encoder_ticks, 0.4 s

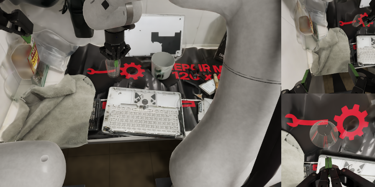R joints 11 20 12 -116 -3 131 15, 533 2 119, -8 0 -100, 18 -98 -1, 2. L joints 4 -62 5 -162 1 125 10, 345 269 371, 43 -1 -90, -2 -100 0, 87. Camera -125 -5 694, 64 -11 -76, -10 -99 6
2172,2276,2182,727,2011,3543,2220,2,2097,1346,2110,209,2065,3473,2160,87

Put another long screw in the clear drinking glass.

2200,2357,2150,826,2002,3556,2341,0,2097,1346,2110,209,2065,3473,2160,87
